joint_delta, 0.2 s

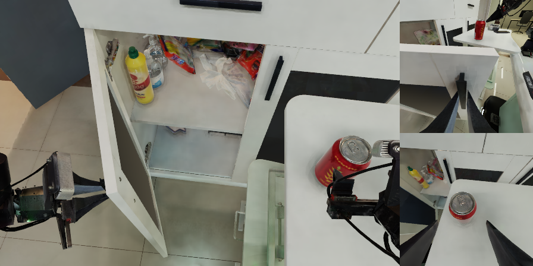R joints 6 41 30 -23 1 0, 275 -280 414, 80 7 -60, 9 -100 0, 88. L joints -1 71 10 23 58 36, 229 151 333, 39 -86 -34, -91 -41 0, 13. Camera 76 -38 863, 48 6 -87, 11 -99 0

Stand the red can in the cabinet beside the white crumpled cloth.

R500545485571498499500 L501500500498501502487
